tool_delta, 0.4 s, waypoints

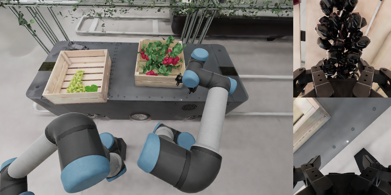R 264 690 481, -1 100 0, 72 0 -69, 85. L -434 787 -317, 49 63 -60, 74 6 67, 61. Camera 832, 2 86 51, 100 -2 0

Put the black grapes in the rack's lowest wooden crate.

L505496513500500500460
